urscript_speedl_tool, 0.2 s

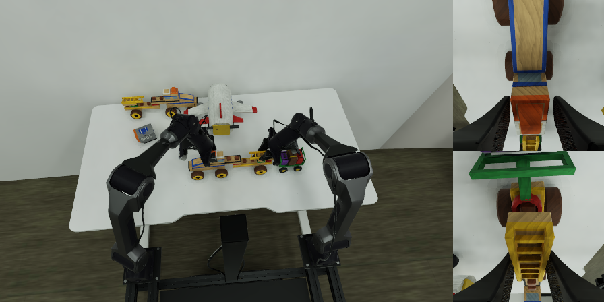R 132 901 501, -51 86 -3, 6 0 -100, 31. L -57 874 486, 34 94 3, -9 0 100, 43. Camera 1007, -1 87 50, 100 1 0

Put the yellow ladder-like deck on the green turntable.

speedl(in_tool([0.004, 0.001, 0.004, 0.00, 0.00, 0.00]), a=5) # right
rq_move(255) # right
speedl(in_tool([0.000, 0.000, 0.000, 0.00, 0.00, 0.00]), a=5) # left
rq_move(144) # left
